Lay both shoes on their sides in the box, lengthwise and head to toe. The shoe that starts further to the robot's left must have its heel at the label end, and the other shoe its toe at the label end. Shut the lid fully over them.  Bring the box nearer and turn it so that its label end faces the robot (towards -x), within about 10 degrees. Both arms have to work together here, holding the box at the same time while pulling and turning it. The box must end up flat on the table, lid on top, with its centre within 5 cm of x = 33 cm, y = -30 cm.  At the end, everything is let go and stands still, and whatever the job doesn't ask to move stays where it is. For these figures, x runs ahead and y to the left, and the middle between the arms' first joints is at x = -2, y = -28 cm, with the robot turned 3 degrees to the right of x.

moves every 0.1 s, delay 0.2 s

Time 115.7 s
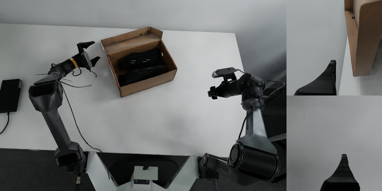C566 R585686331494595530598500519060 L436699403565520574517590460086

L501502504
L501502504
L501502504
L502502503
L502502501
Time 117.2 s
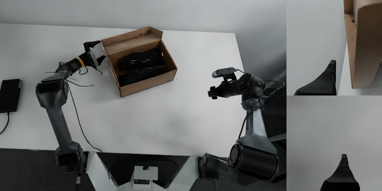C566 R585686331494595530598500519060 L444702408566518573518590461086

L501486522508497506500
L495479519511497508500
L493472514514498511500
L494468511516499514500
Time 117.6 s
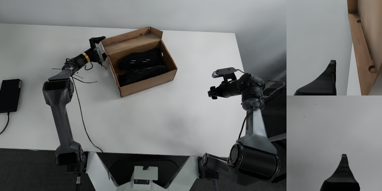C566 R585686331494595530598500519060 L449701416565516574515593468086

L496461508518499517500
L498453505519500518500
L500450500519502519500
L502449496519505520500
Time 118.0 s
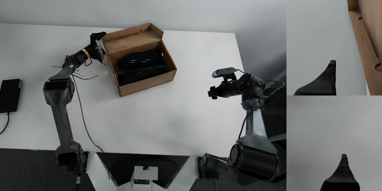C566 R585686331494595530598500519060 L450695418564513575502598482086

L504451492519507520500
L506453489519508520500
L507454487519509520500
L507455485519509520500
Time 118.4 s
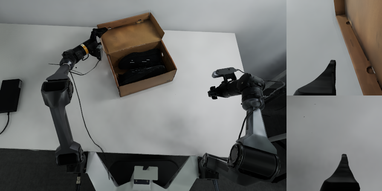C566 R585686331494595530598500519060 L451687418566513574484599497086

L508457482519509520500
L509460480519509520500
L510464478518509520500
L510468477518509520500
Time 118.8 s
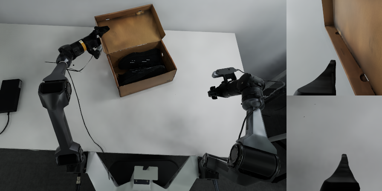C566 R585686331494595530598500519060 L453678414571515569462591519086

L507475483513506514500
L506478484512506512500
L505479485512505512500
L505480484512505512500
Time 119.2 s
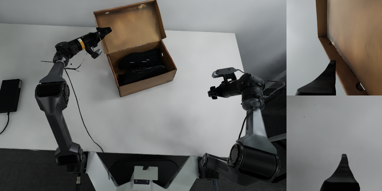C566 R585686331494595530598500519060 L456672409574518565450579536086

L504481487509504509500
L503482488508503507500
L503484489508503507500
L504483488509503508500
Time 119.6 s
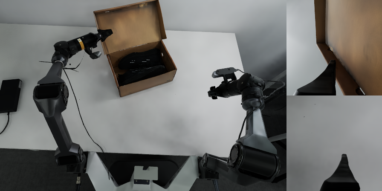C566 R585686331494595530598500519060 L457670406575519563445570544086

L504484488509503508500
L504484487509503508500
L504485489508503506500
L504487492506502504500
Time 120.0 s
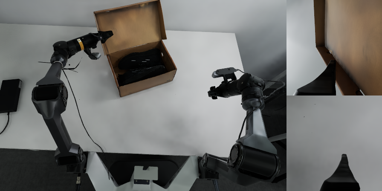C566 R585686331494595530598500519060 L457669403576520562441564550086

L503488494504502502500
L502488495503501502500
L502488495503501502500
L502489495503501501500
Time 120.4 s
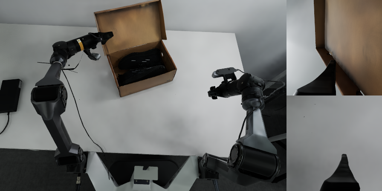C566 R585686331494595530598500519060 L458668402576521562440559554086

L502490496
L502493497
L501497499
hold
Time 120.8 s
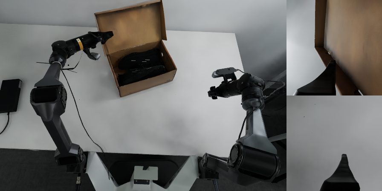C566 R585686331494595530598500519060 L458666401576520562440557556086

hold
hold
L503501493505502505500
L506500485510504511500
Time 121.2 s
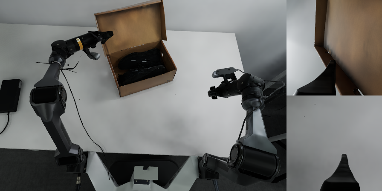C566 R585686331494595530598500519060 L458664400576520562440556557086

L508500479514506516500
L509500477516506517500
L509501476517507518500
L508502475517507518500
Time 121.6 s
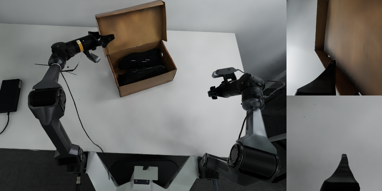C566 R585686331494595530598500519060 L460664397577520561438546563086

L509503470516506519500
L510504465516506519500
L503517470511504520500
L494530479506501520500
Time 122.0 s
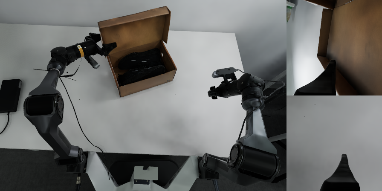C566 R585686331494595530598500519060 L463662387578522559437521575086

L487541483499495519500
L484545483494490517500
L486541478491486514500
L487536474490483512500
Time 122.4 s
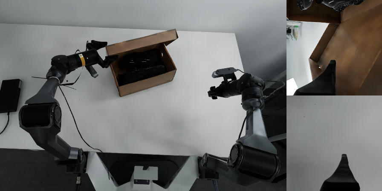C566 R585686331494595530598500519060 L465667376577529556441501580086

L489525482492486508500
L492525482491488503500
L494527479489489500500
L495523484490491499500
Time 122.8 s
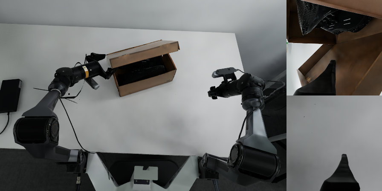C566 R585686331494595530598500519060 L463677367565544563431499572086

L494523486490490497500
L494523486490489494500
L494526485489488491500
L493527486488487489500
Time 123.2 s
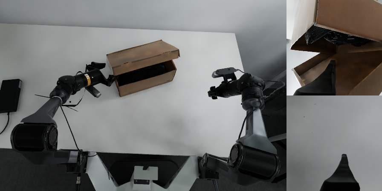C566 R585686331494595530598500519060 L463684360560550562426507567086

L490525487489487490500
L488524487491488491500
L490516493494492495500
L486512494497494498500
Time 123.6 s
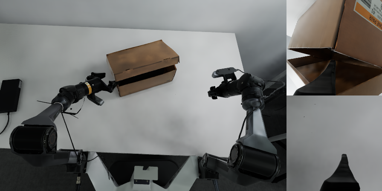C566 R585686331494595530598500519060 L462693352559551563420526554086

L484510494498496499500
L482511492497497500500
L483511493497498501500
L485510494
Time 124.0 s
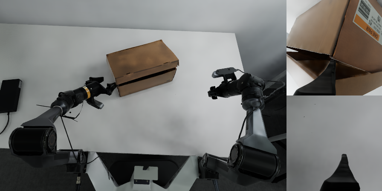C566 R585686331494595530598500519060 L459695350558550564419532549086

L488506495
L488507494
L488508494
L488509494
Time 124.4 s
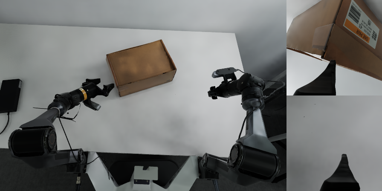C566 R585686331494595530598500519060 L455696349557550565418532547086

L491508495
L494508496
L496507497
L496507497
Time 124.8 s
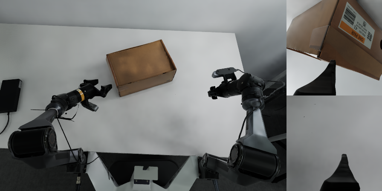C566 R585686331494595530598500519060 L453696348557550565418533547086

L496507497
L496508498
L497507498
L497505499
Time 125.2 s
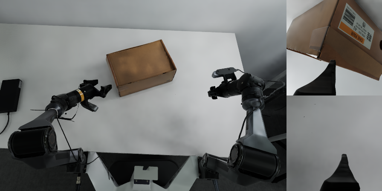C566 R585686331494595530598500519060 L453696348557550565418532547086

L498504500
L499503500
L499503500
L499503500
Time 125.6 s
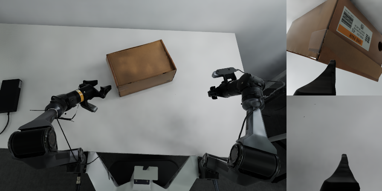C566 R585686331494595530598500519060 L452697347557551564418532547086

L499502500
hold
hold
hold
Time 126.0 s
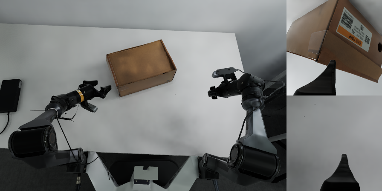C566 R585686331494595530598500519060 L452697347557552564418532547086

L491488500501498500495
L483476500502497500495
L479466500503496499500
L480463512505494499500
L480466523506491499500
L478469531507488500500
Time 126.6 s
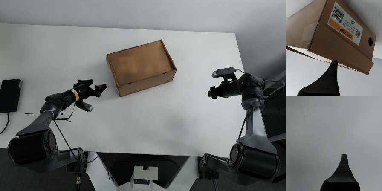C566 R585686331494595530598500519060 L446693347553552567415531543082

L482477524506490500500
L481480526505488499500
L479480531505486499500
L475478537505483499500
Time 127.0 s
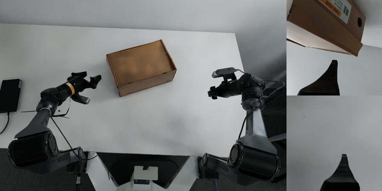C566 R585686331494595530598500519060 L441686355546548574411528537082

L482483527504488498500
L483483526504488497500
L482481529505486497500
L479479532505485497500
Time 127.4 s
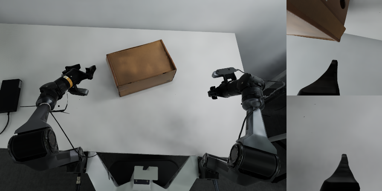C566 R585686331494595530598500519060 L433682364534546582407527524082

L475478534505482497500
L473478534504482496500
L478481528504484496500
L477482528503483495500
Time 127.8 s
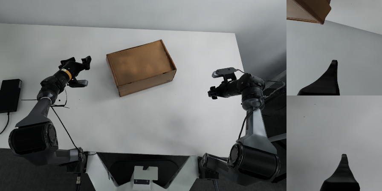C566 R585686331494595530598500519060 L426677374521542588405529509082

L475482530503481493500
L482485523502485495500
L482487521501484494500
L481488522500482492500
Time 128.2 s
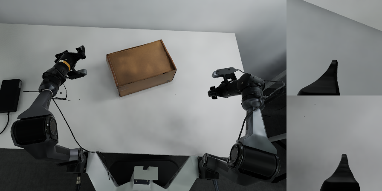C566 R585686331494595530598500519060 L419674383507540591406532493082

L480490524499480490500
L481493522498479487500
L487498519497479486500
L491501516495480485500
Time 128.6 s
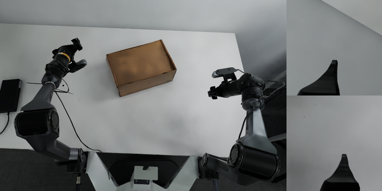C566 R585686331494595530598500519060 L412672391489542590412539471082

L498505513494482484500
L502508511493483484500
R493499513499493498500 L509512508492485483500
R485498525499485496500 L514513506491486482500
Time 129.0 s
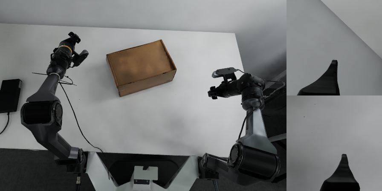C566 R585686331494595530598500519060 L408675396476551582428548449082

R486498523499486496500 L513508504494491487500
R483499524499484495507 L518508503493492487500
R480499527499481494507 L522510502492493486500
R483499523499484494500 L521507502494494488500
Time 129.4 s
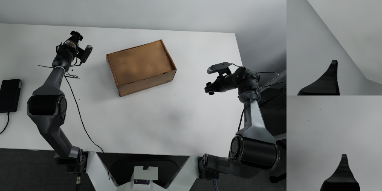C566 R582686338492596528596499530062 L411681398473564572445551434082

R479500523499483494500 L526508500493495487500
R475502525499481494500 L530509499492496486500
R478502522500483495500 L527507499493496487500
R475503521500483495507 L531508498492497487500
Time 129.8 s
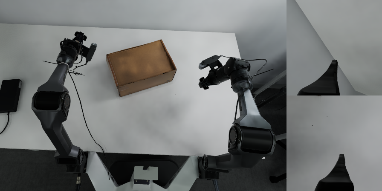C566 R576686347493596526589495546066 L416686398477574563456550425082

R472503522500482494507 L535508497490498486500
R475503520500484494500 L534506497491499487500
R471505519500483494500 L537506494491500487500
R470505518500483495500 L538505494491500487500
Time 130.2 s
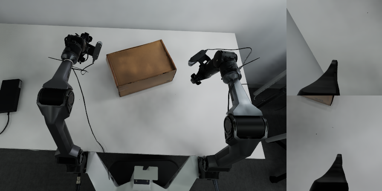C566 R568688354492597524580491560072 L424690397483582554465546419082

R471505518500483495500 L537504494491500487500
R480502511500488496500 L527500496495501491500
R484502508500490496507 L524498496496501492500
R485502506500491497507 L522497496497501493500
